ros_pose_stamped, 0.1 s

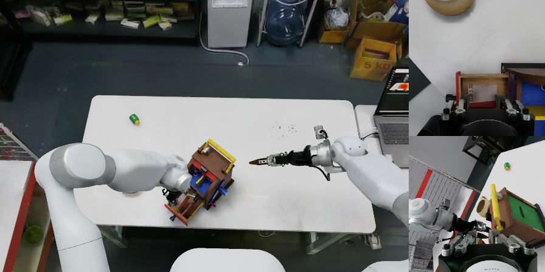R 500 -141 284, 3 92 -40, 44 -37 -82, 24. L 432 111 81, 2 -2 -100, 77 -64 3, 47. Camera 48 -13 1338, 46 3 -89, 3 -100 -2
right_pose: {position: {x: 0.4998, y: -0.1413, z: 0.2845}, orientation: {x: -0.816, y: -0.180, z: -0.136, w: 0.532}}
right_gripper: {position: 0.0244}
left_pose: {position: {x: 0.4315, y: 0.1110, z: 0.0806}, orientation: {x: 0.904, y: 0.426, z: 0.005, w: 0.012}}
left_gripper: {position: 0.0471}

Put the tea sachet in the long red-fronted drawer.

right_pose: {position: {x: 0.4998, y: -0.1411, z: 0.2847}, orientation: {x: -0.816, y: -0.180, z: -0.136, w: 0.532}}
right_gripper: {position: 0.0252}
left_pose: {position: {x: 0.4317, y: 0.1090, z: 0.0672}, orientation: {x: 0.905, y: 0.426, z: 0.006, w: 0.013}}
left_gripper: {position: 0.0019}
